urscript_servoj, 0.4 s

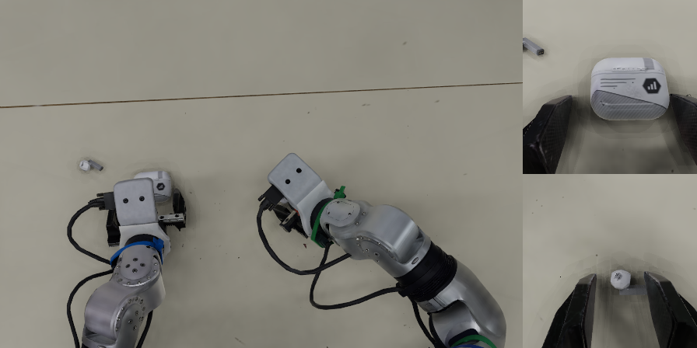R joints -44 -32 33 -10 56 71 -9, 315 -27 17, 42 43 -80, 71 -70 0, 32. L joints -12 20 -6 -21 -44 54 32, 328 166 10, 78 4 -62, 5 -100 -1, 70. Camera 81 17 940, 28 -1 -96, -4 -100 0
servoj([-0.7731, -0.5559, 0.5824, -0.1737, 0.9716, 1.2428, -0.1618]) # right
rq_move(155) # right
servoj([-0.2019, 0.3573, -0.1127, -0.3690, -0.7660, 0.9444, 0.5584]) # left
rq_move(35) # left

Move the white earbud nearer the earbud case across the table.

servoj([-0.7659, -0.5545, 0.5823, -0.1746, 0.9602, 1.2385, -0.1554]) # right
rq_move(156) # right
servoj([-0.2183, 0.3521, -0.1208, -0.3703, -0.7653, 0.9469, 0.5601]) # left
rq_move(38) # left
